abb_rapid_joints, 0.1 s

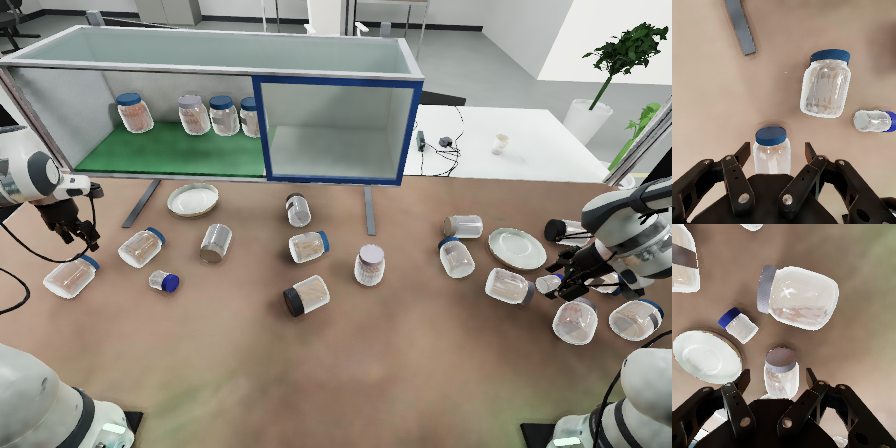R joints -14 -13 4 -164 44 152 64, 367 -561 112, 16 29 -94, -91 41 -3, 88. L joints -15 11 40 -135 -7 140 46, 444 748 113, -8 2 -100, -29 -96 1, 87. Camera -144 34 822, 71 -1 -71, 2 -100 3
T_ROB_R: MoveAbsJ [-13.9,-12.5,4.2,-164.4,44.0,152.4,64.2], vmax, fine, tool0;
T_ROB_R: g_MoveTo 87.8;
T_ROB_L: MoveAbsJ [-15.5,11.1,39.7,-134.7,-6.6,139.7,46.1], vmax, fine, tool0;
T_ROB_L: g_MoveTo 86.9;

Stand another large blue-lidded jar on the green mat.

T_ROB_L: MoveAbsJ [-13.8,13.9,39.3,-131.2,-5.9,137.4,44.9], vmax, fine, tool0;
T_ROB_L: g_MoveTo 87.4;
